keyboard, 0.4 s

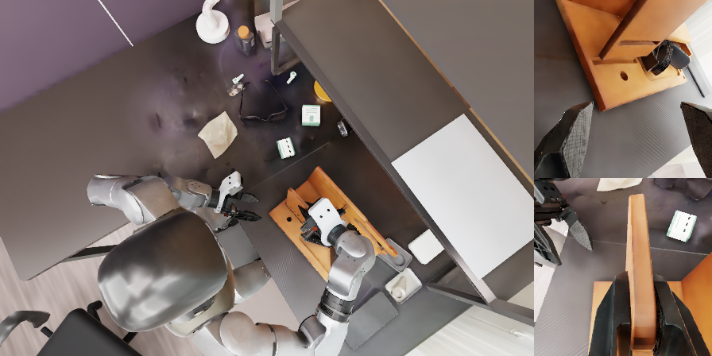R 86 707 50, -55 60 58, 76 5 65, 9. L -27 798 53, 91 36 -19, 11 -65 -75, 61. Camera 875, 0 99 17, 100 0 0

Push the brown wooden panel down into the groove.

R> x9
